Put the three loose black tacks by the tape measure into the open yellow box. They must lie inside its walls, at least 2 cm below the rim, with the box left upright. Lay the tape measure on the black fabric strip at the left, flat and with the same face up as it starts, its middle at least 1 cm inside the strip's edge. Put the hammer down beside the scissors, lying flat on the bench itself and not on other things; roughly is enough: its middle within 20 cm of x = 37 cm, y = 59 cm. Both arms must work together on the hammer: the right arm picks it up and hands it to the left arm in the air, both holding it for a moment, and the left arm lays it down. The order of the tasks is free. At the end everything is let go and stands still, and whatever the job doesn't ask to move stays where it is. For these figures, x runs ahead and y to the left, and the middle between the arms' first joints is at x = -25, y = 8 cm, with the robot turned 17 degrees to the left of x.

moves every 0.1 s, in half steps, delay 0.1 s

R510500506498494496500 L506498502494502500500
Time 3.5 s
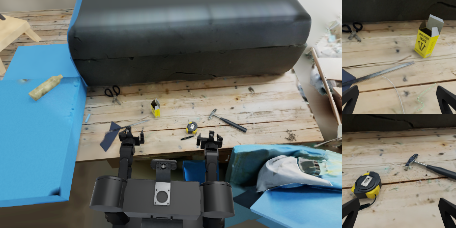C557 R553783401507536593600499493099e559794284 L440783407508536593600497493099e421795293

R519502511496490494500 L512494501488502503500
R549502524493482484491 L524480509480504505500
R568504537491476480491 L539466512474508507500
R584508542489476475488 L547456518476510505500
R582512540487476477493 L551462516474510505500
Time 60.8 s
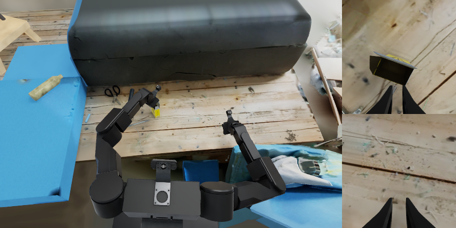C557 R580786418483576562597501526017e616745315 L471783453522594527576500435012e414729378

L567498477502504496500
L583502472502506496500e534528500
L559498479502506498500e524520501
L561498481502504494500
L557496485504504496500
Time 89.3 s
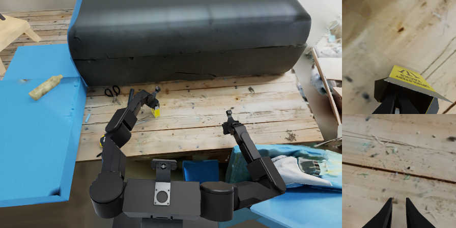C557 R580786418483576562597501526017e616745315 L468795462524593528577500436004e424730380

L498502498498500500514
L498502498498500500508
hold
hold
hold
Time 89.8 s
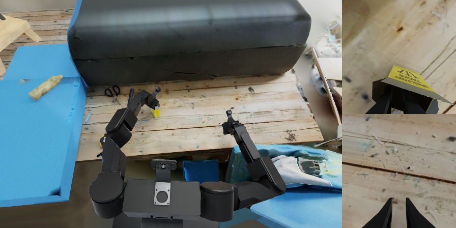C557 R580786418483576562597501526017e616745315 L468795462524593528576499436013e424730380

hold
L496494498
L496488498
L492468492
L491450486
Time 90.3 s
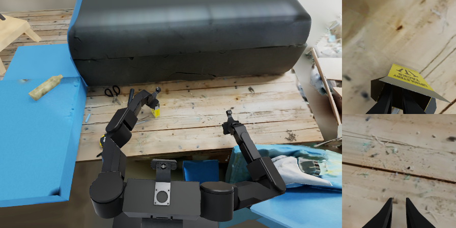C557 R580786418483576562597501526017e616745315 L468794461523594526576500436013e423730380

L479434483
L473430477
L474430467504502496519
L472434459504504496519
L476450463504504498520
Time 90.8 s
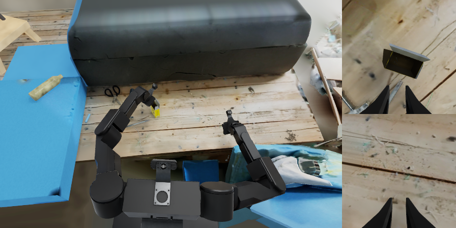C557 R580786418483576562597501526017e616745315 L462779454522594526577499436029e409730376

L481464473504502498510
L495482482504502498505
L498492492
L496498496
L492498498
